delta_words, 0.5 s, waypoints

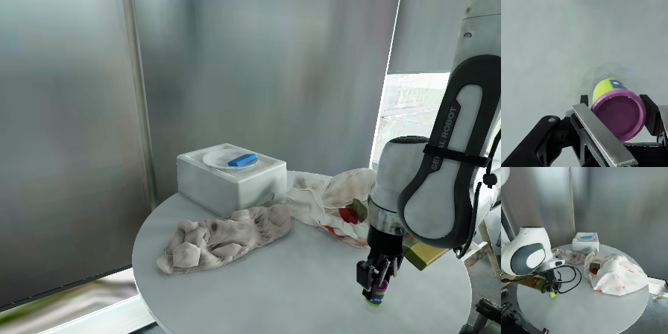R 291 473 480, 1 100 0, -84 1 -54, 49. Camera 529, 1 36 93, 100 -2 0

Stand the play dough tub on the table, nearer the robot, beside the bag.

R right 2 down 18 near 4 tipaway 0 close 40
